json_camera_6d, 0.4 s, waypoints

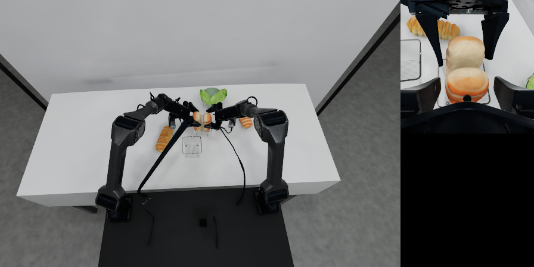R 40 -75 1125, -71 15 68, 14 -93 35, 80. L -17 -79 1128, 73 29 62, 12 84 -53, 79. Camera 1071, 1 -48 -87
{"right": {"position": [0.040, -0.075, 1.125], "rotation": [-0.687, -0.345, -0.640, 0.140, -0.926, 0.349], "gripper": 0.080}, "left": {"position": [-0.017, -0.079, 1.128], "rotation": [0.677, -0.460, -0.574, 0.122, 0.840, -0.529], "gripper": 0.079}}

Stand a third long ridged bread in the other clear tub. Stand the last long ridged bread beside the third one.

{"right": {"position": [0.084, -0.077, 1.104], "rotation": [-0.733, -0.294, -0.614, 0.110, -0.941, 0.319], "gripper": 0.080}, "left": {"position": [-0.053, -0.088, 1.105], "rotation": [0.713, -0.395, -0.580, 0.105, 0.877, -0.468], "gripper": 0.080}}
